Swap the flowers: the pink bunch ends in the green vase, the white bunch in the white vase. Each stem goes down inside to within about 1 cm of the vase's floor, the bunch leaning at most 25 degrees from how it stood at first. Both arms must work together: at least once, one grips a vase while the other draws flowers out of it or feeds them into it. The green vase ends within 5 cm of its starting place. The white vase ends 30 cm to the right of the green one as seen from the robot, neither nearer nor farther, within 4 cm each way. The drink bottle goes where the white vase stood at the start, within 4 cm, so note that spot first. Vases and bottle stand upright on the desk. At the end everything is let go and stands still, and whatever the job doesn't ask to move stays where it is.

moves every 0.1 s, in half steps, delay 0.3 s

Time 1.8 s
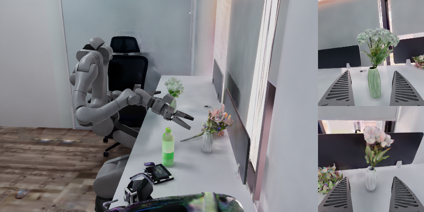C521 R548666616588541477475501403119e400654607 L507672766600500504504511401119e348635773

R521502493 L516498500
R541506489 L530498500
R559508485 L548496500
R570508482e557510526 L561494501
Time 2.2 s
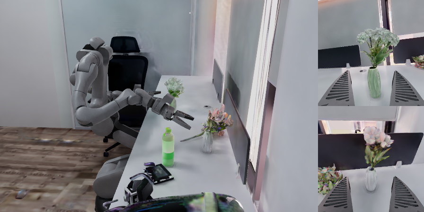C521 R549666616588541477475501403119e401654607 L507672766600500504505511401119e348635773

R572506480e558510529 L565492504e544540515
R567510488 L563494505498500498500e546538515
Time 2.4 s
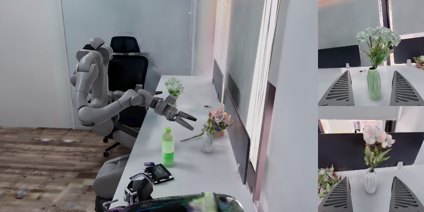C521 R554667614588541478475501403119e404654608 L511672766600500505505511401119e350638773

R565508486 L559494503
R562506483 L557498503
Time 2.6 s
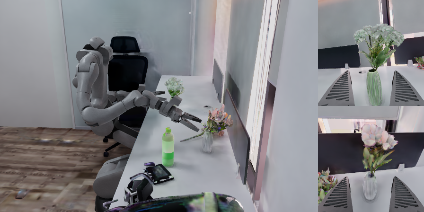C521 R561668612588541477475501403119e410655610 L517672766600500505505511401119e354641774

R556504483 L549498504
R551504486 L543498503
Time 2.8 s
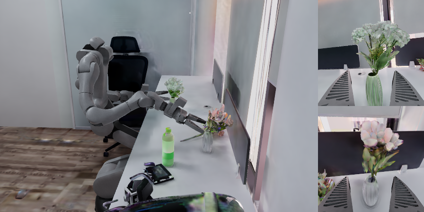C521 R567670611588541478475501403119e415655612 L523671767600499505505510401119e358645775

R530498495 L525500503
R512494499 L508500503
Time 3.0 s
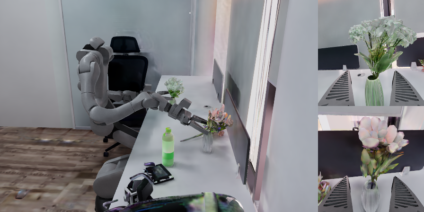C521 R573671609588541477475501403119e420654613 L528671767600499505505510401119e362648775

hold
hold
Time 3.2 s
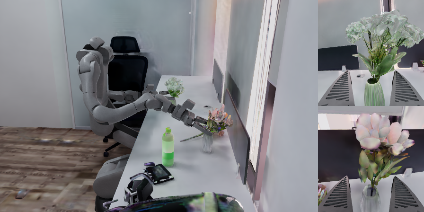C521 R577672608588541477475501403119e423654613 L532671767600499505505509401119e365650775

hold
hold
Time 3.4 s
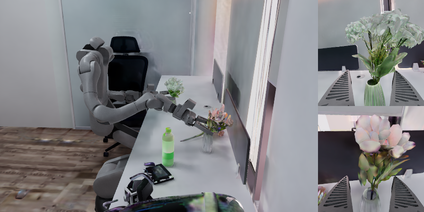C521 R578671608588541477475501403119e424653613 L532671767600499505505509401119e366651775

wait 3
R500500500498500500460 L500500500500500500460
R500500500498500500460 L500500500500500500460
R500500498500500500460 L500500500500500500460
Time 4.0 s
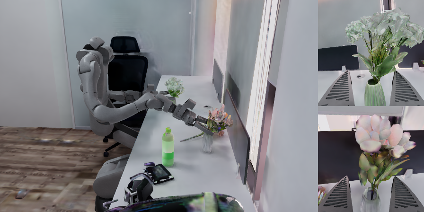C521 R578671608588541477475501403119e424653613 L532671767600499505505510401119e366651775

R500500498500500500460 L500500500500500500460
R498500498500500500460 L500500500500500500460
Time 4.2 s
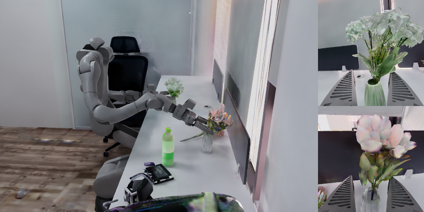C521 R578671608589541477475501403087e424653613 L532671767600499505505510401087e366651775

R498500498500500500460 L500500500500500500460
R500500500500500500475 L500500500500500500472
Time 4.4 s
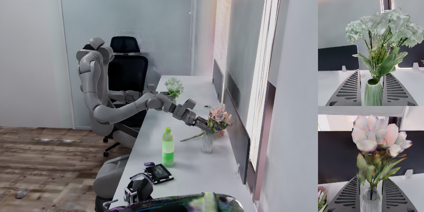C521 R578671608589541477475501403053e424653613 L532671767600499505505510401054e366651775

R500502502500500500495 L500500500500500500493
R498502500500500500495 L500500500500500500495
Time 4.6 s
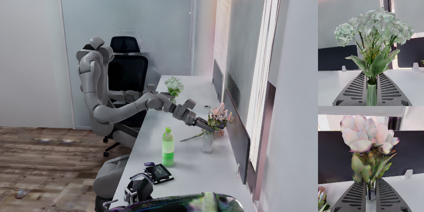C521 R578671608589541477475500403016e424653613 L532671767600499505505510401017e366651775

R500500500500500500495 L500500500500500500495
R500502500 L500500500500500500495
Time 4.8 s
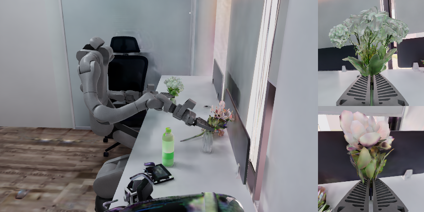C521 R578671608589541477475500403006e424653613 L532671767600499505505510401005e366651775

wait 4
R500478500 L500478500
R500456500 L500456500
R500416500 L500424500
R502392500 L498402500
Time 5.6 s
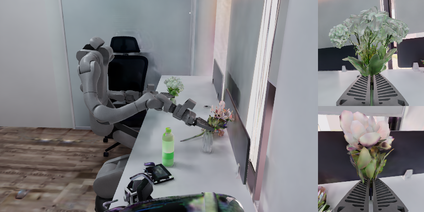C521 R578671608588541477475501403006e424653613 L532671767600499505505510401005e365651775

R504372502 L498386500
R504366504 L498382500
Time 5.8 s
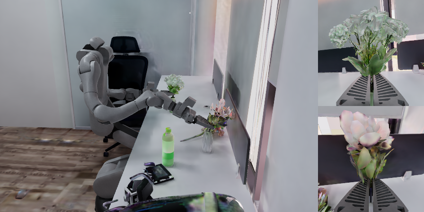C521 R578666608588541477475501403006e426652613 L533665767600499504504510401005e365650775

R502366516500496498495e573470526 L493382513500500502495
R497368529500494496495e576466529 L489382523
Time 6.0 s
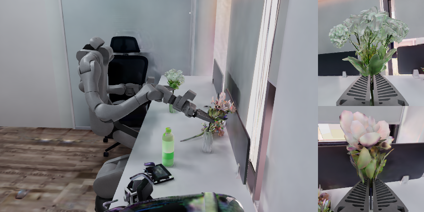C521 R578656607588541477474501403006e430650612 L533654767600499504504510401005e363649776

R487416578500484496495 L472428558501500506495
R477454609500476496495 L456474592499500510495
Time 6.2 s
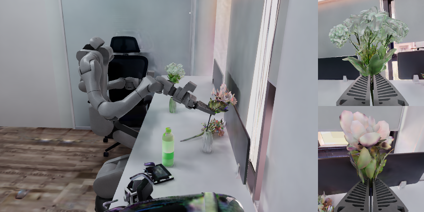C521 R577643607588541477474501403006e436647613 L532642768600500504504510401005e363649776

R468486623500472498495 L448504607500498514495
R466502623500474498495e478508486 L448512607500498514495
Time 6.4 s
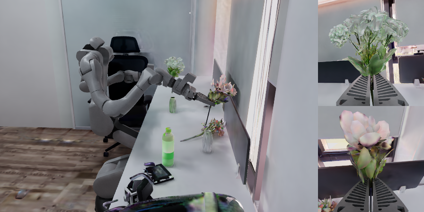C521 R577632612589541480478501403006e442644616 L531632772600501504504510401005e362648776

R464510627500472500495e476506481 L450516605499498512495
R465506613500474498495 L452514604499498512495e468462522
